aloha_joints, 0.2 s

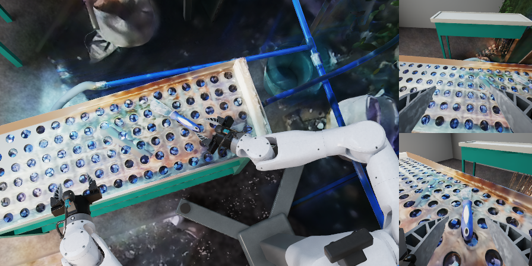R joints -17 -76 -13 -83 93 3 -36, 545 158 92, 73 51 -46, 56 -83 -2, 55. L joints 74 5 -71 -73 -82 31 -23, 501 589 265, 82 -1 -57, -1 -100 0, 83. Camera 251 293 1465, 20 -8 -98, -39 -92 0
[1.284, 0.081, -1.235, -1.275, -1.433, 0.540, -0.404, 1.00, -0.299, -1.324, -0.224, -1.445, 1.619, 0.050, -0.624, 0.67]

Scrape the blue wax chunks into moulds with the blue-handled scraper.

[1.284, 0.081, -1.235, -1.275, -1.433, 0.540, -0.404, 1.00, -0.262, -1.254, -0.167, -1.570, 1.630, 0.106, -0.673, 0.68]
